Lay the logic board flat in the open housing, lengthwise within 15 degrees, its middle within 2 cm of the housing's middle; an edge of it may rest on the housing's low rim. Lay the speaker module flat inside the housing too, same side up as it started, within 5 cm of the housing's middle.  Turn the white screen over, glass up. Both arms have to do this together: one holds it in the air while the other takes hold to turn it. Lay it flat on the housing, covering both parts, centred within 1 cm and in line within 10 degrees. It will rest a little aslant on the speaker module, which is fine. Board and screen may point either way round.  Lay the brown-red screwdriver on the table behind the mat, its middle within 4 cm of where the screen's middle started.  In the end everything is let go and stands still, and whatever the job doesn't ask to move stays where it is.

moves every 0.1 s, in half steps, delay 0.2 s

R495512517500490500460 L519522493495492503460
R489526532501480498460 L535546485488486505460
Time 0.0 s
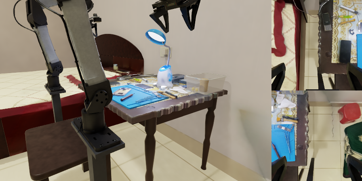C516 R533491389537589527558500419098 L431486539540587528557500418098

R485534546501472498460 L548560482484478506460
R480534550501468498476 L553564481484470506478
R481532553503466497488 L555562480484466504490
R481536555505464497500 L556560478485464502500
R483522541505474497500 L537540487489470501500
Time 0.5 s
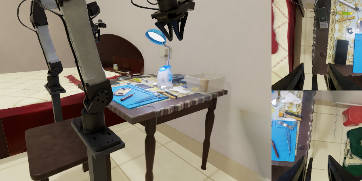C516 R533499395533590530568499427036 L439496534535591523561497421038

R484528543504474501500 L537540485491470502500
R488538551502470501500 L544544483491470502500
R487554561501466504500 L556556476489468503500
R488542544500474506500 L537544485493472504500
R486540544501474504500 L537542485493470502500
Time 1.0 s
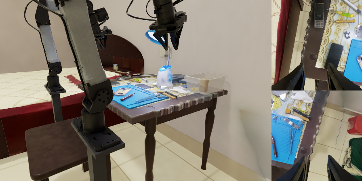C516 R532507404528589535580498440036 L448506529529593522572493431038

R486538550504470501500 L544544483496470501500
R484546560504464501500 L556558476495468503500
R484536541503474505500 L538546483495474503500
R482536543503472503500 L541540486498472501500
R484538552504470501500 L554534486499470498500
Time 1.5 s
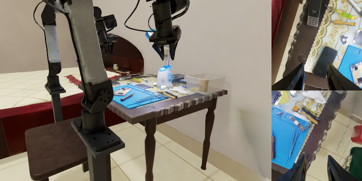C516 R531516413521590538589498455036 L457516524523595521581493442038

R480548559503464503500 L570542480499468498500
R480554559501464502500 L572544478499466496500
R480550559503464503500 L574538481502464492500
R478550558503462503500 L572536480502464492500
R481534540503472503500 L555520490502472494500
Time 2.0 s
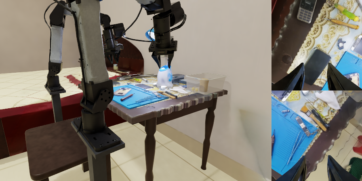C516 R529526422515590541596497472036 L466528519516596521589495455038

R480536542503472503500 L555524488504472495500
R482536549506470502500 L564526486504472493500
R480548557505464504500 L572540478506470493500
R479538540503472505500 L556530486504476493500
R482534551506468502500 L556528486506476493500
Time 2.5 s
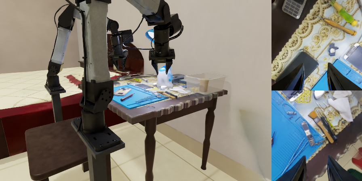C516 R528534431508590543599496490036 L476537514512596524595496470038

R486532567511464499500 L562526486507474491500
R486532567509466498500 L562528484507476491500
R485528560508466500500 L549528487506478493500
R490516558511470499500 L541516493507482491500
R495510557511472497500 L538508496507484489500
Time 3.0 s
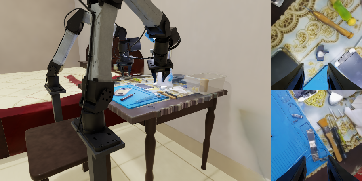C516 R526544440500590544600496508036 L484546510508596526598497482038

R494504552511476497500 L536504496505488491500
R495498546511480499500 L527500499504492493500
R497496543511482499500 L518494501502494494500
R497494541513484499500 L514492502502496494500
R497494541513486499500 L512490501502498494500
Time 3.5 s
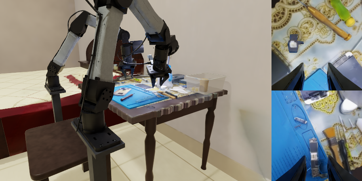C516 R525550446495590544598495521036 L487549508507596528599496488038

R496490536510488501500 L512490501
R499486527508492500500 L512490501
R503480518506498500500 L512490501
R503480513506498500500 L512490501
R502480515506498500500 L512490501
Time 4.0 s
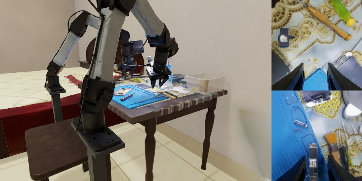C516 R525552448493589545596495526036 L487549508507596528599496488038

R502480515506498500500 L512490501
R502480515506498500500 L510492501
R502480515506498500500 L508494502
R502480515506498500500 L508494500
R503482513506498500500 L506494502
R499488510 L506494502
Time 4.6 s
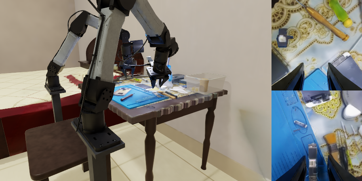C516 R525552448493589545596494526036 L488548509508596528599495489038

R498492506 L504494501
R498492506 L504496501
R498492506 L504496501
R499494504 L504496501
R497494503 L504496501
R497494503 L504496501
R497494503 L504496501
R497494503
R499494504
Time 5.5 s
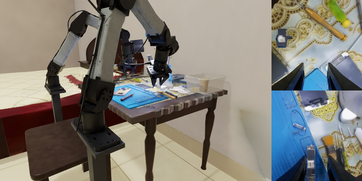C516 R526550449493588546596493526036 L489548509509595528599494489038

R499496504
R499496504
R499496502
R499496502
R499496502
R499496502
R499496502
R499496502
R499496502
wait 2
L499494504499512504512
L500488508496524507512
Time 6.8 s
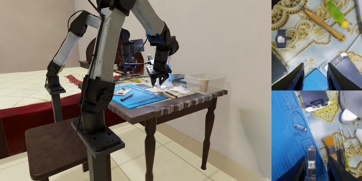C516 R525550450493588547596494527036 L489547509510595529599493489038

L494486513497538512506
L488490513495546517500
L481494517494550521500
L484494520495552519500
L484504520494554521500
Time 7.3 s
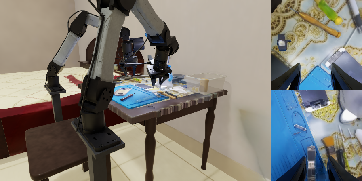C516 R525550450493588547596494527036 L490545509510596527596498473049

L481514517492554523500
L483514518492554521500
L481514517490554520500
L481510517490556520500
L483506518489556518500
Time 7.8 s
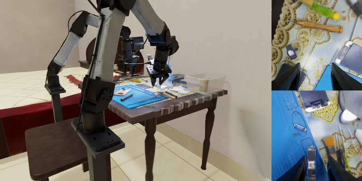C516 R525550450493588547596494527036 L488544513507597523584507446049

L483508516489556518500
L483510516489556516500
L483512516488556515500
L481512516488556515500
L481514517488554515500
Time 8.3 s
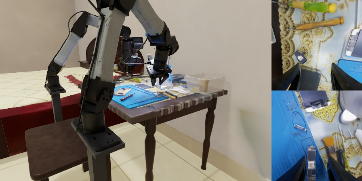C516 R525550450493588547596494527036 L487544516504598518561512422049

L481514516486556513500
L481514516486556513500
L482516514484556512500
L474524512483554516500
L471530509481550516500
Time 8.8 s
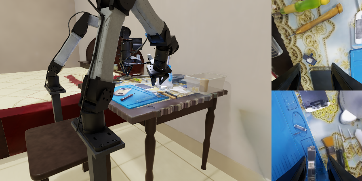C516 R525550450493588547596494527036 L486545519501599514532513406049

L473528507484540512500
L476524506485538510500
L474526505484540512500
L472528505484536512500
L472528503484530512500
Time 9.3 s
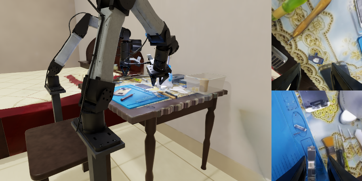C516 R525550450493588547596494527036 L485547520499600509506509401049

L481516501488520507500
L487504501493512502500
L487504501493506502500
L487504501493504502500
L487504501493502502500
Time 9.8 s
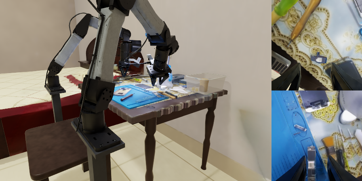C516 R525550450493588547596494527036 L484548521498600507492507401049

L487504501493502502500
L487504501493502502500
L487504501493502502500
L487504501493502502500
L487504501493502502500
L487504501493502502500
L488504499493500502500
L488504497
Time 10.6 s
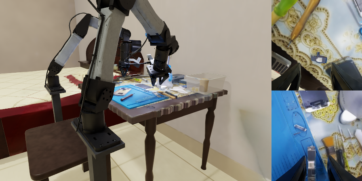C516 R525550450493588547596494527036 L484548521498600507490507401049

L491502495
L493502496
L492502498
L494500498
L494500498
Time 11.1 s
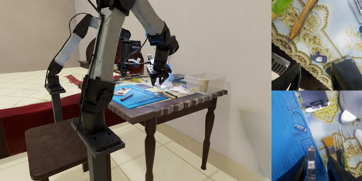C516 R525550450493588547596494527036 L484548521498600505490505401049

L494500498
L496498499
L496498499
L496498499
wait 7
L499496502
L499496502
R499528489495502505500 L497522497500504506500
R499550481490502508500 L491544493501506513500
R496568476487504511500 L490558491500508516500
R496568476487504511500 L492556492500508515500
R490578475484502512500 L493556494500506515500
